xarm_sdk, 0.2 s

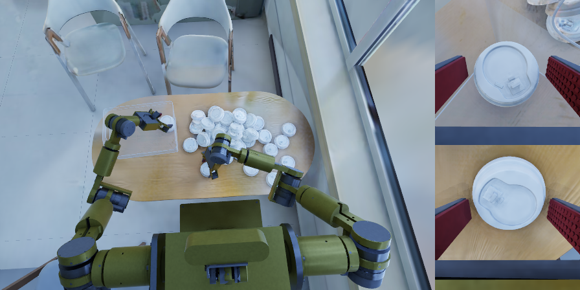R 381 57 18, -9 23 -97, -94 -34 1, 81. L 642 262 70, 37 -44 -82, -76 -65 0, 81. Camera 80 12 1234, 33 -1 -94, -5 -100 -1
right.set_servo_cartesian([381.1, 57.4, 17.7, 179.6, 14.2, -70.3])
right.set_gripper_position(825)
left.set_servo_cartesian([642.3, 261.6, 69.6, 179.8, -35.2, -49.3])
left.set_gripper_position(832)

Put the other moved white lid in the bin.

right.set_servo_cartesian([380.9, 55.1, 29.4, 179.6, 14.2, -70.3])
right.set_gripper_position(850)
left.set_servo_cartesian([636.6, 265.0, 78.4, 179.8, -35.1, -49.3])
left.set_gripper_position(850)
